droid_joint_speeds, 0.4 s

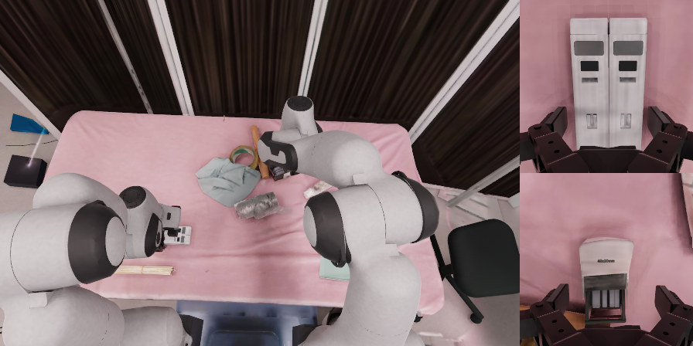R joints 12 28 2 -113 -1 140 34, 592 -106 77, -2 0 -100, -90 -43 2, 82. L joints 12 5 -2 -169 2 175 50, 313 303 16, 0 0 -100, -100 -6 0, 76. Camera 25 -26 1077, 46 2 -89, 7 -100 2

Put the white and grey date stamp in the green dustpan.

[0.00, 0.09, 0.00, 0.02, 0.00, 0.07, 0.00, 0.04, 0.00, -0.44, -0.04, -0.05, -0.13, -0.39, 0.09, 0.11]
